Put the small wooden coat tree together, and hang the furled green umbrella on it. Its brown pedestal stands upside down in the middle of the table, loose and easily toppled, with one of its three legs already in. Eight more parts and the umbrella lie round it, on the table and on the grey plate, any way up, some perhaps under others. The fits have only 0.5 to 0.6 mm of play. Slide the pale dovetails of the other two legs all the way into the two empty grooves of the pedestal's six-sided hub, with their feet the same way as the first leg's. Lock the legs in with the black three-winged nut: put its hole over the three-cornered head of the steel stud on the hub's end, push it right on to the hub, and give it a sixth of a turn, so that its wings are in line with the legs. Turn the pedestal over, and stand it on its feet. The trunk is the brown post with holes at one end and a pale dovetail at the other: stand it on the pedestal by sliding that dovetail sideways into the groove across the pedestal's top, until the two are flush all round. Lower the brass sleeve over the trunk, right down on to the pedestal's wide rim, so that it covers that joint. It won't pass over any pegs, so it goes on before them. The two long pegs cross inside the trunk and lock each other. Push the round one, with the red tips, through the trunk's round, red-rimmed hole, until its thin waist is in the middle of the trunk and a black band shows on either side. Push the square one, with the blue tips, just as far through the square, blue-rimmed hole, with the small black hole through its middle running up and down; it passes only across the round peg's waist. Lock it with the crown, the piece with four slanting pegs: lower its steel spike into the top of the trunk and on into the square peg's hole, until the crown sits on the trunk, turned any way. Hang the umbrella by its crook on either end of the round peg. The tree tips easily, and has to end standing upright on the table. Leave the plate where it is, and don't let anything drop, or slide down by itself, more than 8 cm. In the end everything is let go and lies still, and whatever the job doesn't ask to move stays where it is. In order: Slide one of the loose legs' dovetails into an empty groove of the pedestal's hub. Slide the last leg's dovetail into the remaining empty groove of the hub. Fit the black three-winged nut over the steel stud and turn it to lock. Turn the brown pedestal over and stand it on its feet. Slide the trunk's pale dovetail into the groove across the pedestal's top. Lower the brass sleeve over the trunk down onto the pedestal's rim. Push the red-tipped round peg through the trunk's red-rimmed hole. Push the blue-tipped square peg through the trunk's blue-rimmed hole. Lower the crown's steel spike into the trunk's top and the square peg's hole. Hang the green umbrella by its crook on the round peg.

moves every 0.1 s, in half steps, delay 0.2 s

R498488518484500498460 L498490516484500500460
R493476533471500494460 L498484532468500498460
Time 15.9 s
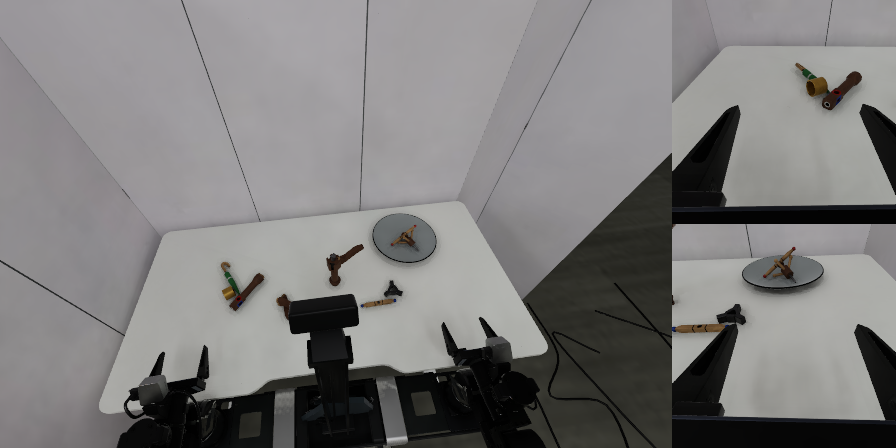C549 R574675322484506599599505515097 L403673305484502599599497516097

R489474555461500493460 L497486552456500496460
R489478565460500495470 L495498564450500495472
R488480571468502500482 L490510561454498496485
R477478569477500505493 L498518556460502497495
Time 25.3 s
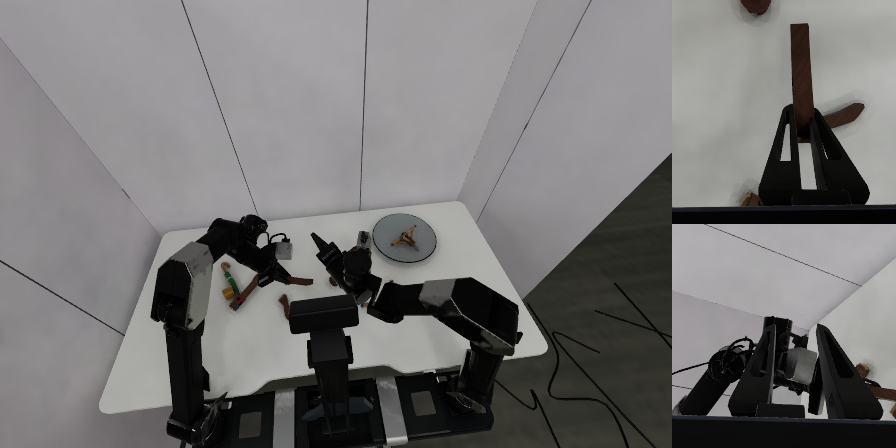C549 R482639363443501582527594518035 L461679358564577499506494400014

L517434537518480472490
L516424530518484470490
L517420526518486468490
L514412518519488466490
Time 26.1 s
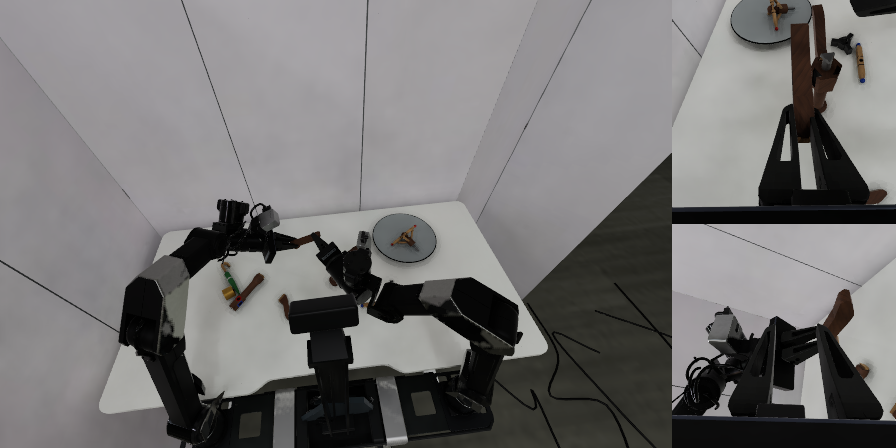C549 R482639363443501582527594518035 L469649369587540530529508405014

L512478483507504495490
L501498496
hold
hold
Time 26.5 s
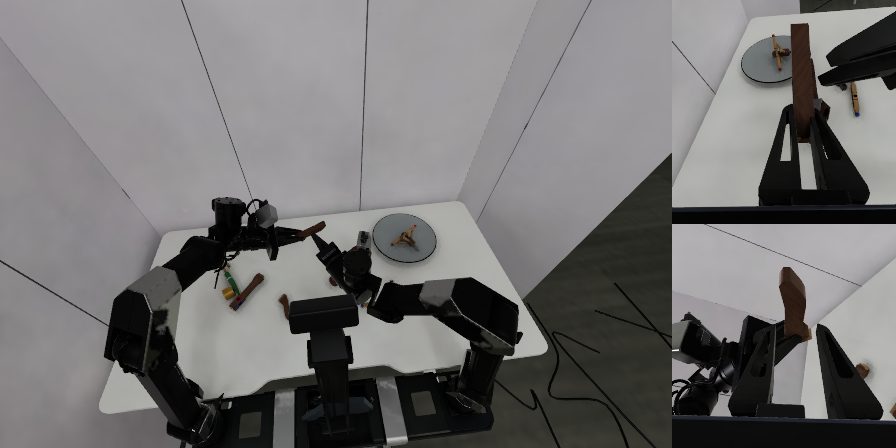C549 R482639363443501582527594518035 L474641366590531530528512405014

hold
R495500509500498498500
R489500519
R489502525498500498500
R491506523
R494504517
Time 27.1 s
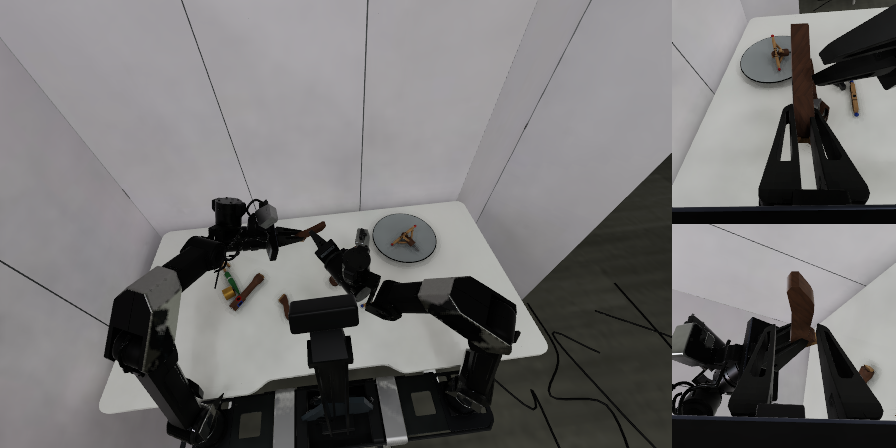C549 R480639365442501581527594518035 L474641366590531530528511405014

R494502515
R492502515498500498500
R492502517
R494502515
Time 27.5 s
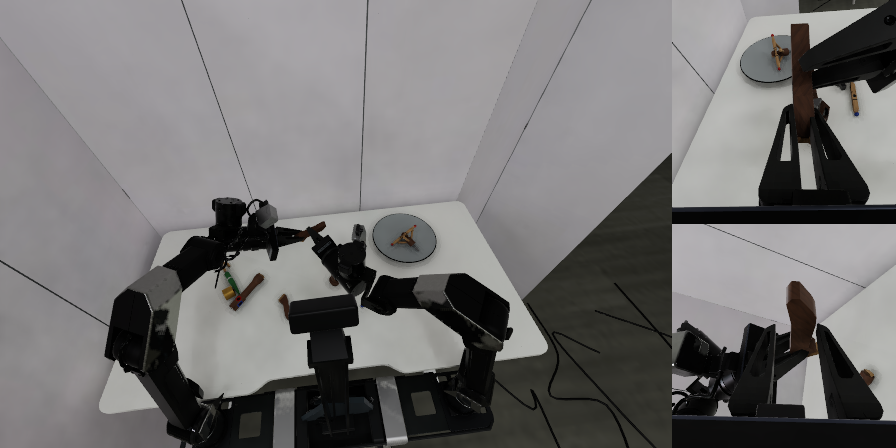C549 R478639367442502581528594518035 L474642366590531530528511405014

R499504510
R501504504
R502504502498500498466
R502504502498500498466
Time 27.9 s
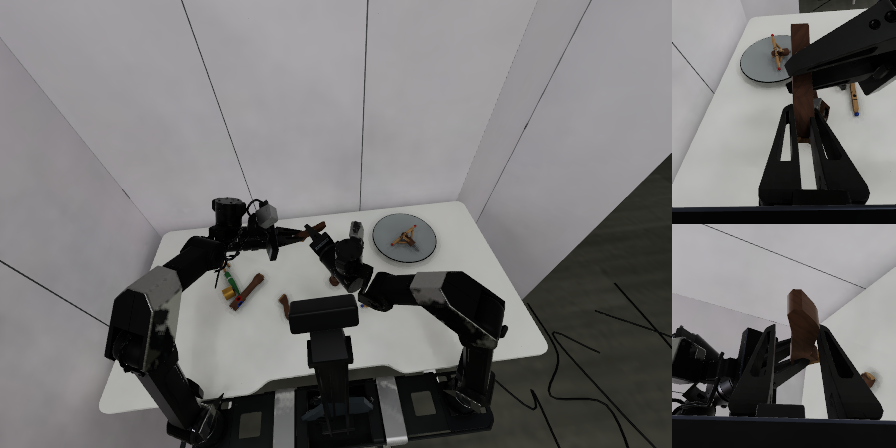C549 R477638369442502581528594518035 L474642366590531530528511405014

R501502504498500500480
R502498502500500500485
R502498502500500500485
R502500502500500500485
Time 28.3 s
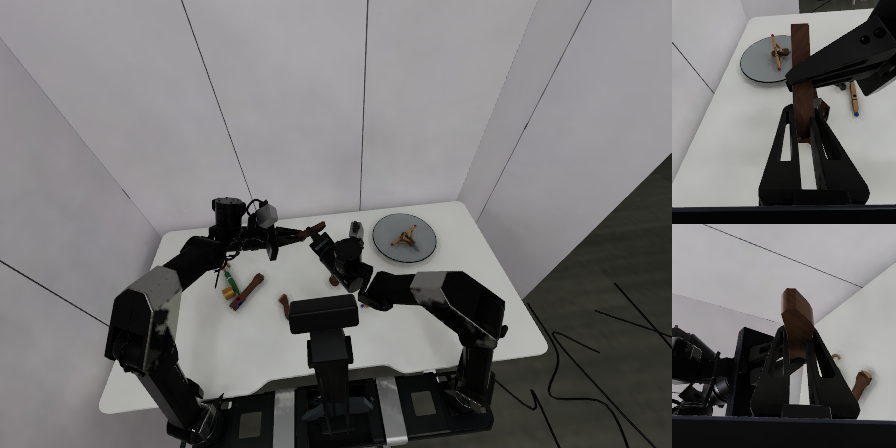C549 R477639369442503581529594517016 L474642366590531530528511405014

hold
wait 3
L500500498500500500514
L500500498500500500514
L500500500500500500511
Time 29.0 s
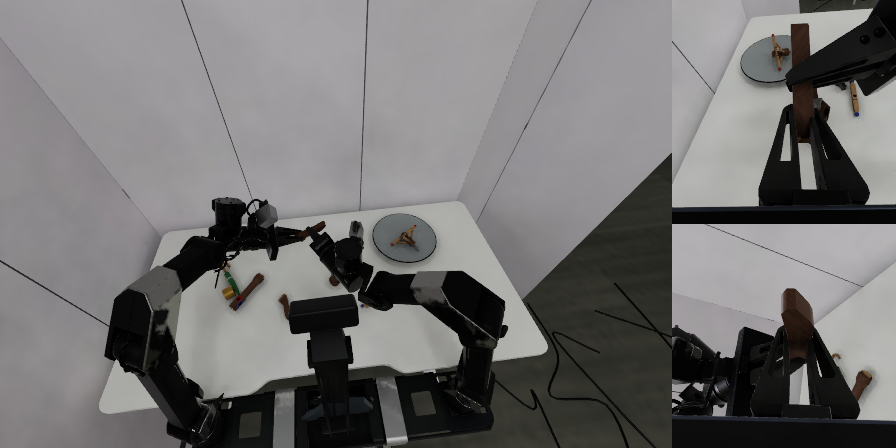C549 R477639369441503581529594517016 L474642366590531530528511405015

R497500496
R497500496
hold
hold
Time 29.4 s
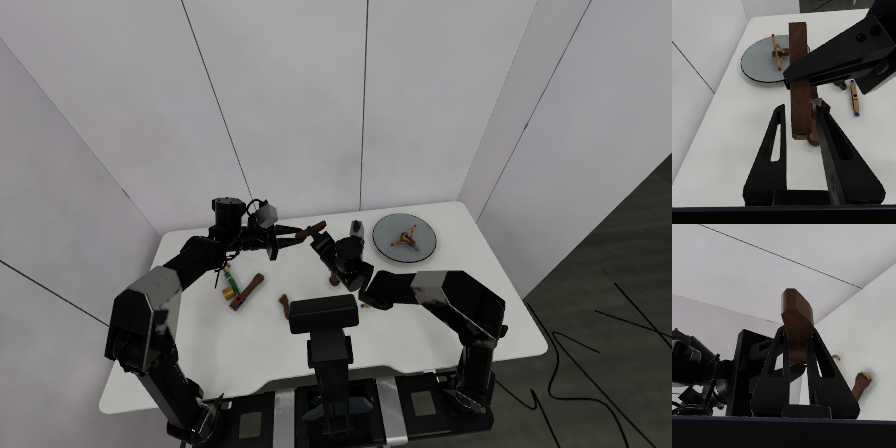C549 R478639369442503581529594517016 L474642366590531530528511405026

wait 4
R503492496507498491490 L471492492
R505482493517494482490 L444484484
R505476491516494484490 L439478486
R507476491516494484490 L441496488502504498500
R507478491517492480490 L441518490500510498500
R507482493514494484490 L446528499494506499500
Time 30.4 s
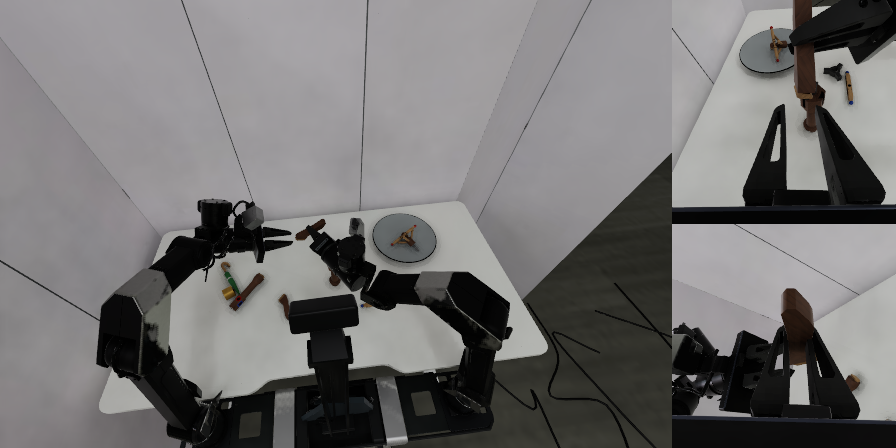C549 R478636368439502579540587529016 L464641362591531527524511404026

R509480493514496486490 L474548511492508497520
R507482493516494484490 L496564518495512495520
R507480493516494484490 L504576519493512495512
R509480495516496484490 L518580517488512496500
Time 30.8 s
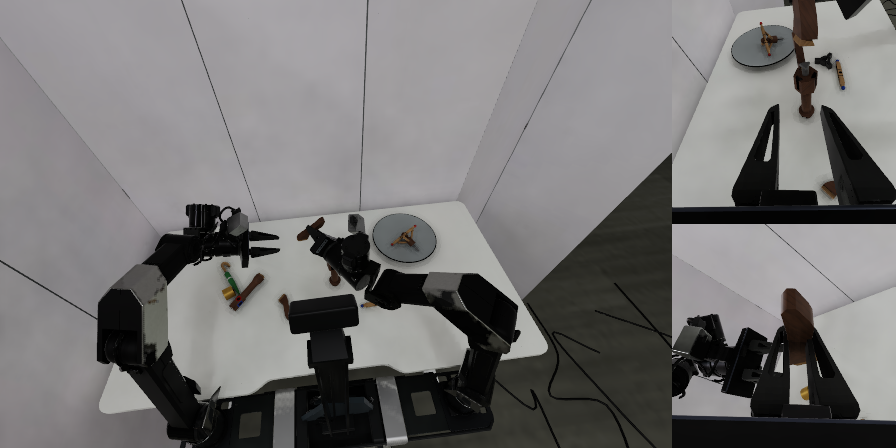C549 R479633365435501576549577540016 L458648362594529520517511402044

R509482493518494484490 L530576514490512497500
R509484493516494484490 L537570511492512497500
R511488495516496484490 L541568508494510497500
R509494495517494482490 L546566506494510497500
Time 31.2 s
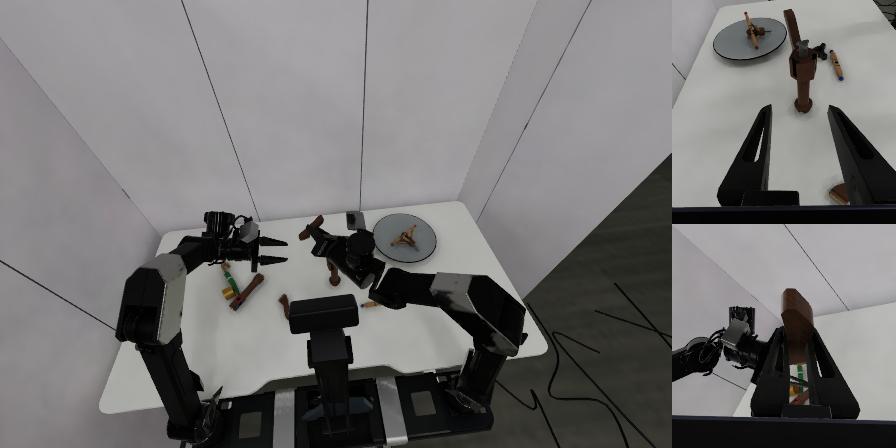C549 R480629364432500574556565551016 L462661365595528511510506401046

R509496495517494482490 L548564502494510499500
R509498495517496482490 L552560501494510499500
R509500495517496482490 L559558500494508499500
R509502495514496484490 L557554500496506499500
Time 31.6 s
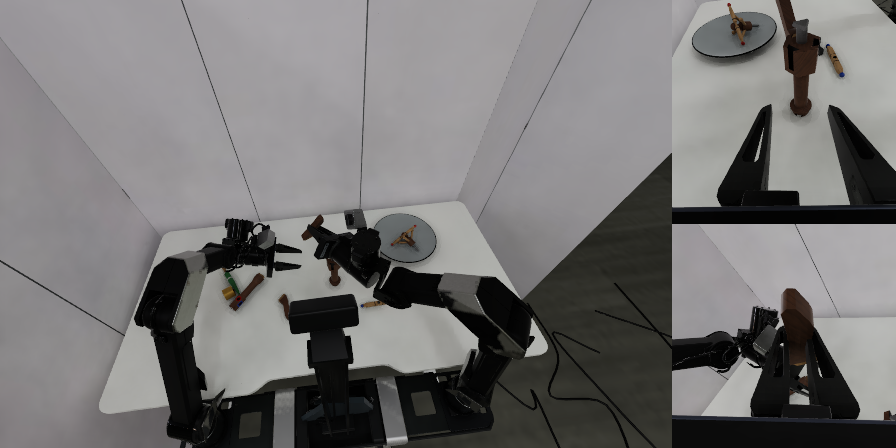C549 R481628362430500571561550561016 L471671366596526505504504400046

R508506497515496482490 L559550496496506499500
R506508497517494480490 L563548496496506499500
R506508499515494482490 L563546494498506500500
R508514499519494480490 L537532495
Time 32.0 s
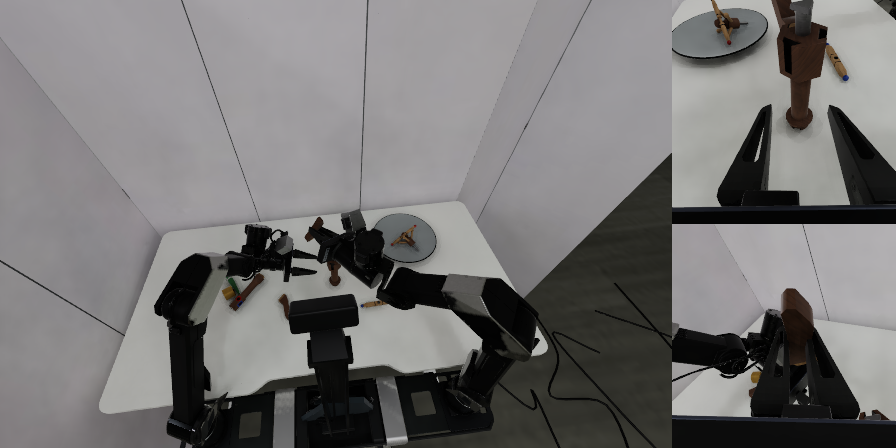C549 R481628361427501568564534569016 L482679366597525501500502400046

R508518499524494475490 L513518496
R508526497522492473490 L500506502
R508526497522492473490
R510528499524492473490
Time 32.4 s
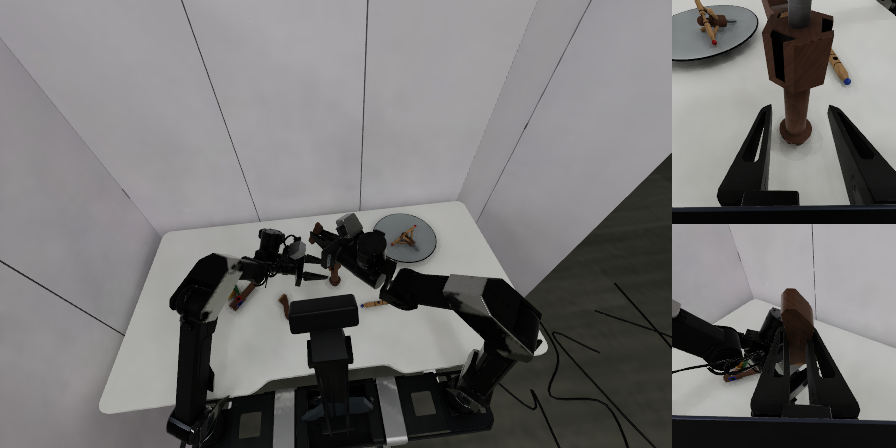C549 R482632360423504564564512576016 L487683365597525498498501400046

R508528499524492475490
R510530497524492475490
R511530495524490475490
R511530495524490475490
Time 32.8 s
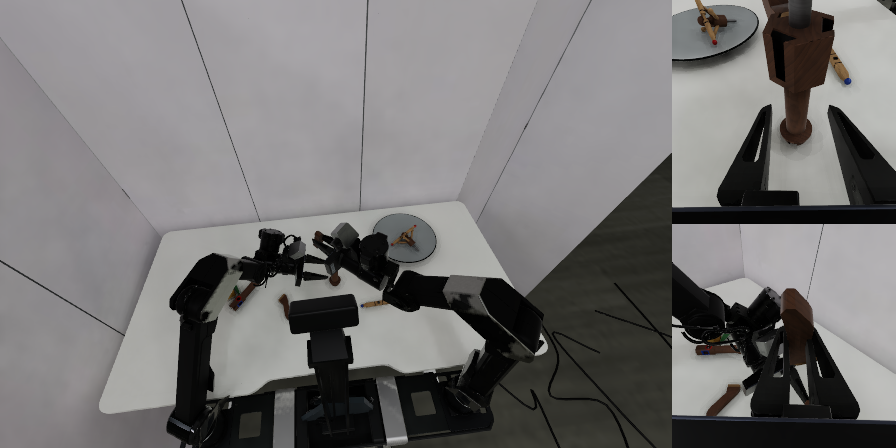C549 R483637359421508560559485579016 L487683365597525499498501400046

R510528497524490475490
R511528495524490475490
R513528496526490475490
R513528494525488477490
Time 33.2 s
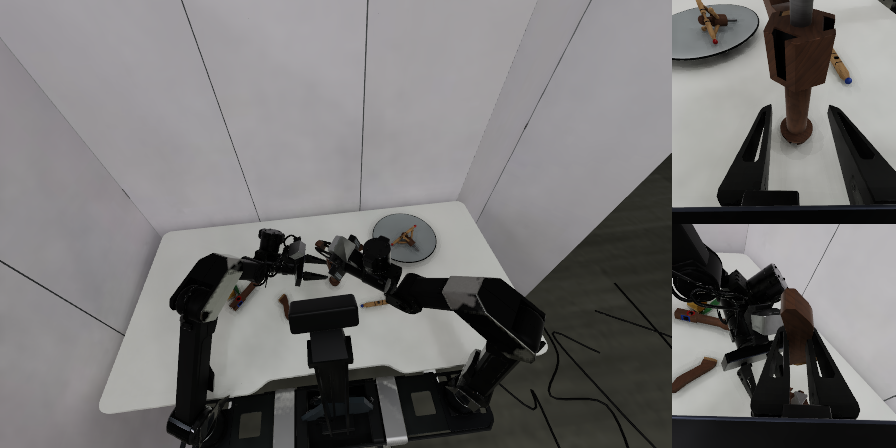C549 R484643358418512556547461579016 L487683365597525499498501400046

R513528494525488477490
R513530494525488477490
R513528492525488479490
R513530492525488479490
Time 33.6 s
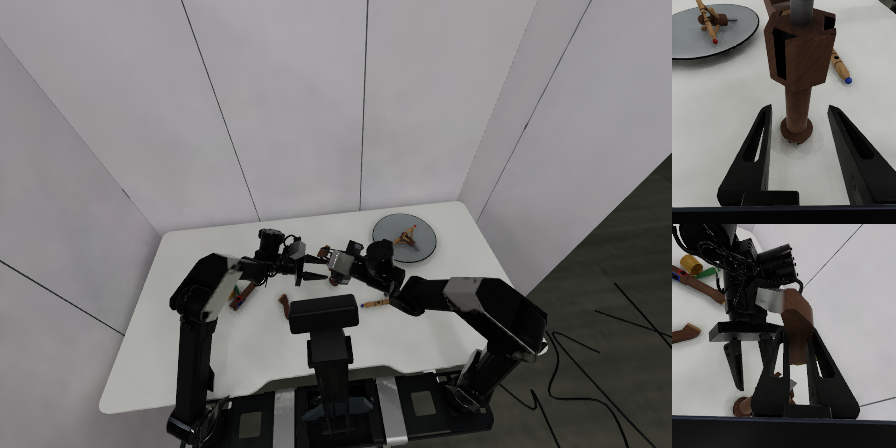C549 R486648356415516550531439573016 L487683365597525499498501400046

R513528492525486479490
R511518495514492488490
R508516499505498495490
R504518499504498497490
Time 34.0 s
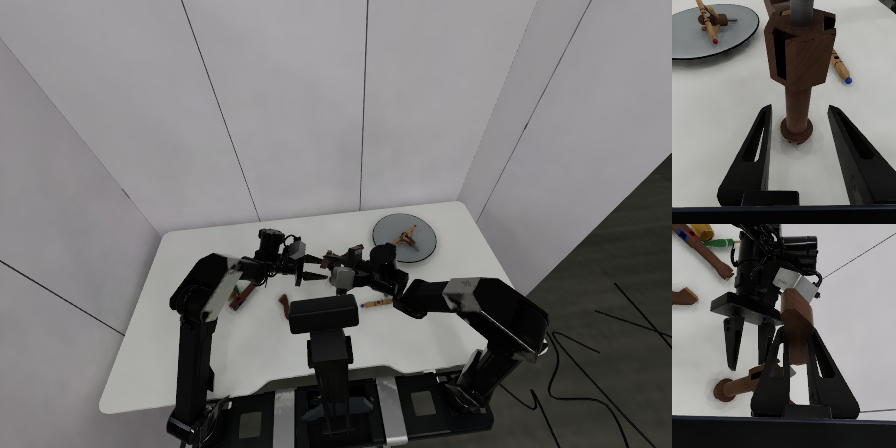C549 R487653354413520546516425564016 L487683365597525499498501400046

R504522499
R504522501503498496490
R504522501503498494490
R504520501503498496490
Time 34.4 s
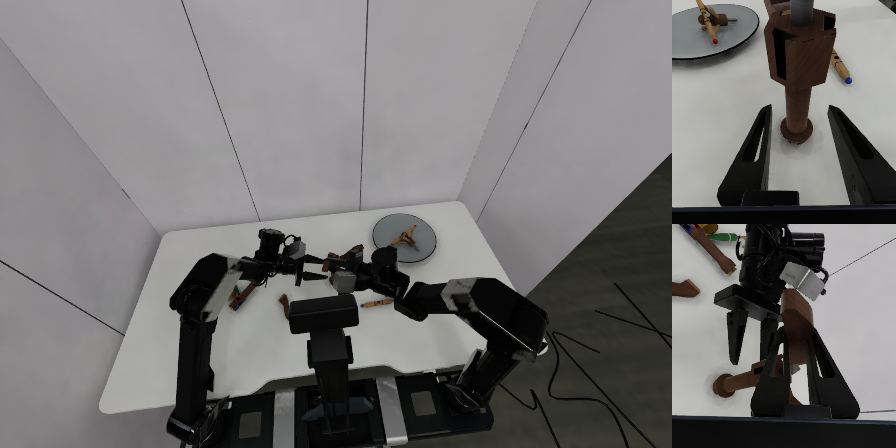C549 R488655354413520545514423562016 L487683365597525499498501400046

R504520501503498496490
R504516503
R502510502
R502504500
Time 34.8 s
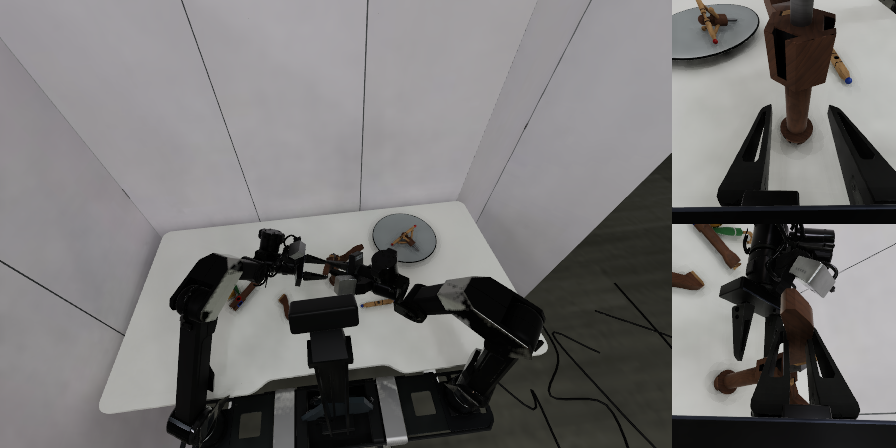C549 R488658354413521544512421560016 L487683365597525499498501400046

R502504500
R502504500
hold
hold
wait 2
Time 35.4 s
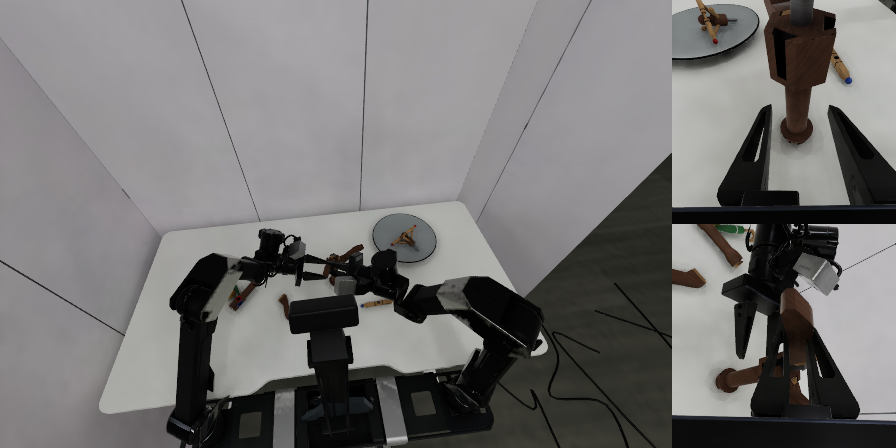C549 R488659354413521544512421560016 L487683365597525499498501400046

L512502500
L520506501
L525506497
L523506497
L516504498
L514504498
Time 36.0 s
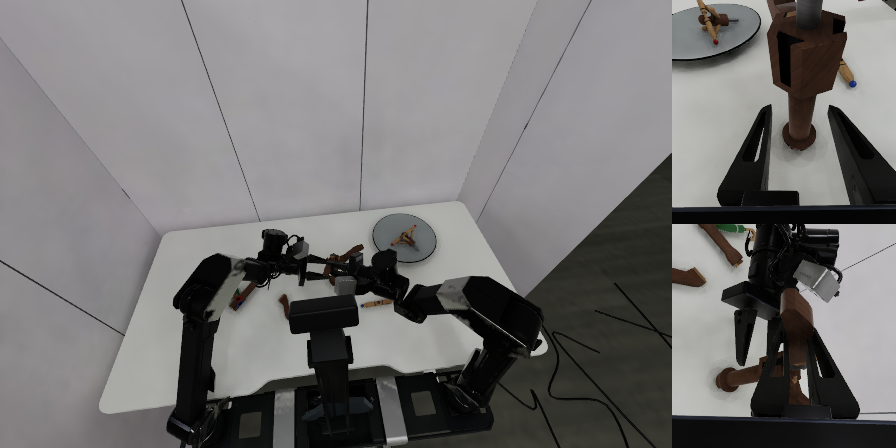C549 R488659354413521544512421560016 L491684366597525499499501400046

L516504498
L518504498500500502500
L514504498
L510500497
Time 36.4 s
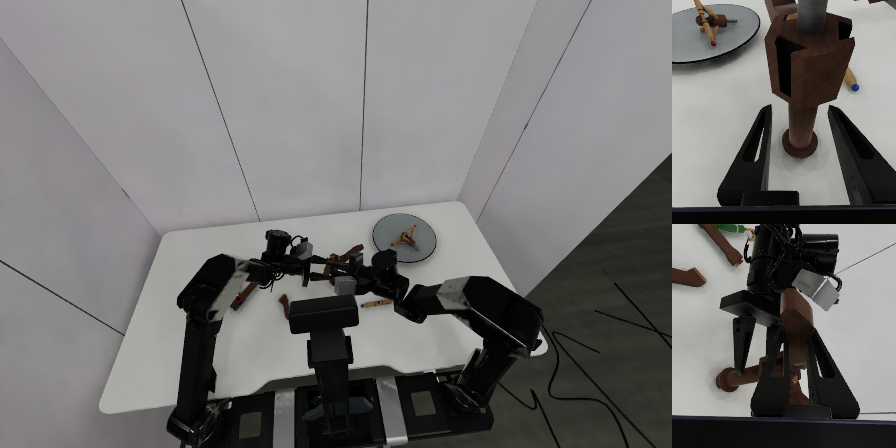C549 R488659354413521544512421560016 L493685366597526500500501400046

L504498499
L504498499502500500460
L502498498502500500460
L502498498500502500468
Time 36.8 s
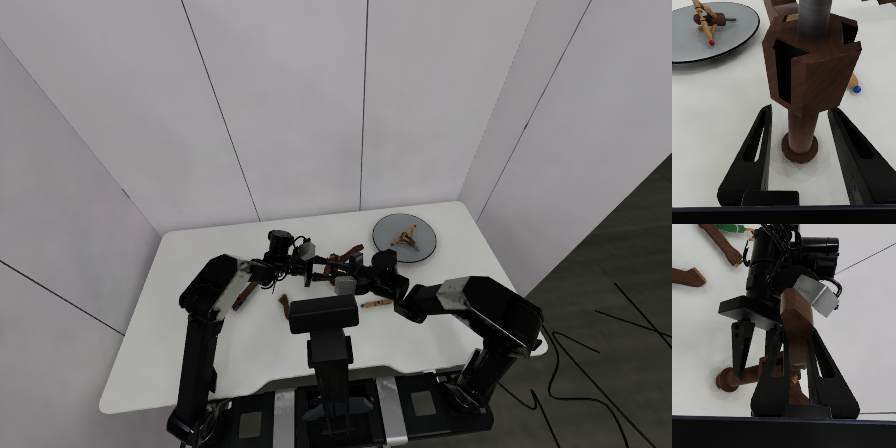C549 R488659354413521544512421560016 L494685366597526500500501400032

L502498498500502500480
L502498498500500500480
L502498498500500498480
hold
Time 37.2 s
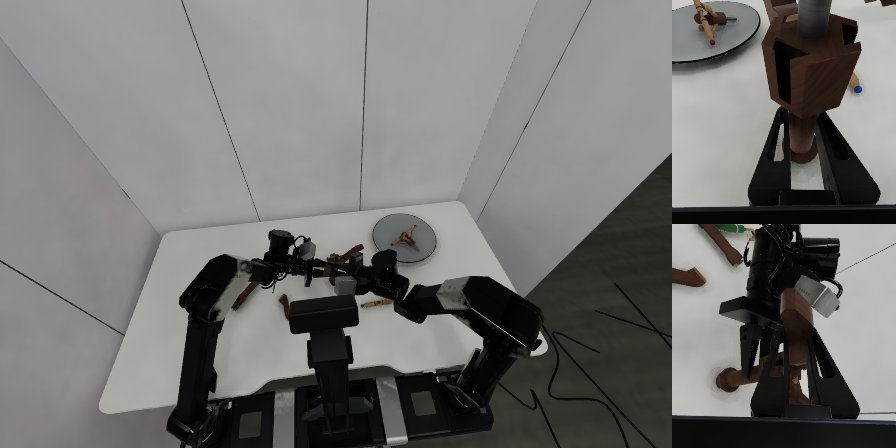C549 R488659354413521544512421560016 L494685366596526500500500400022

hold
hold
hold
R500504500
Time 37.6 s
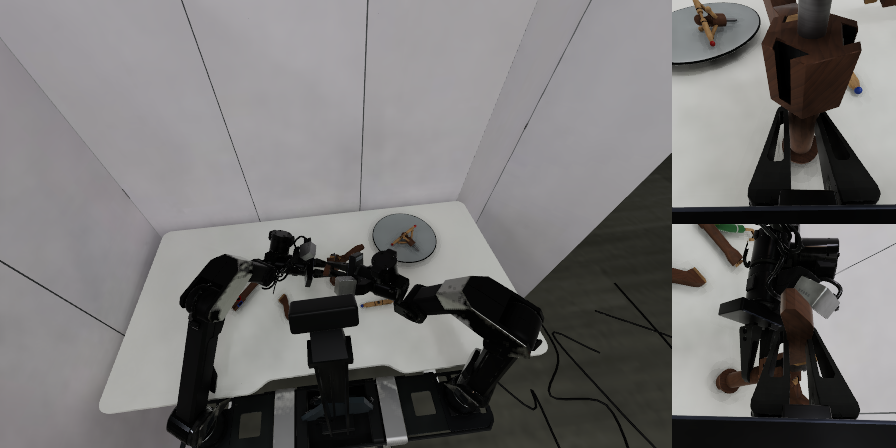C549 R488659354413521544512421560016 L494685366597526500500501400022

R500510502498502500490
R500514502
R500516500
R500510500
R500504500
